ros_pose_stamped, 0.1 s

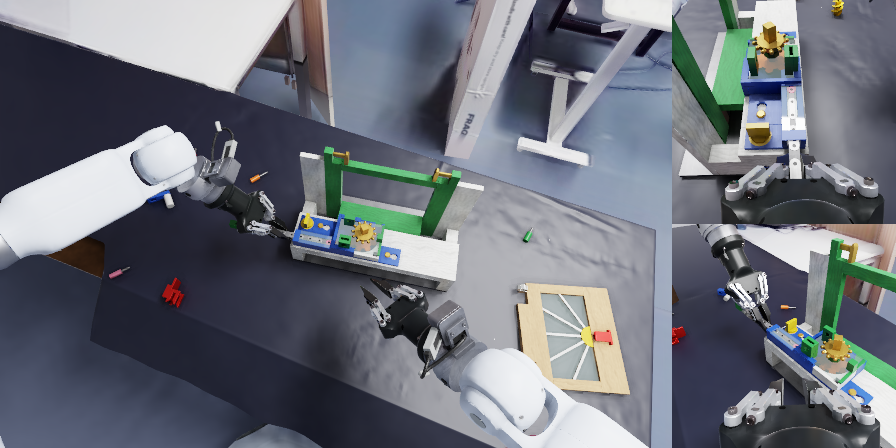R 438 -29 175, 47 67 -58, 82 -58 1, 22. L 518 168 92, 6 -63 -77, -100 -9 0, 12. Camera 198 -45 898, 42 14 -90, 31 -95 0
right_pose: {position: {x: 0.4375, y: -0.0288, z: 0.1750}, orientation: {x: -0.787, y: -0.410, z: -0.410, w: 0.209}}
right_gripper: {position: 0.0221}
left_pose: {position: {x: 0.5178, y: 0.1680, z: 0.0923}, orientation: {x: 0.697, y: -0.634, z: 0.248, w: 0.226}}
left_gripper: {position: 0.0118}

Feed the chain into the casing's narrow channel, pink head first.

right_pose: {position: {x: 0.4373, y: -0.0288, z: 0.1751}, orientation: {x: -0.787, y: -0.411, z: -0.410, w: 0.209}}
right_gripper: {position: 0.0227}
left_pose: {position: {x: 0.5178, y: 0.1669, z: 0.0930}, orientation: {x: 0.698, y: -0.633, z: 0.246, w: 0.228}}
left_gripper: {position: 0.0241}
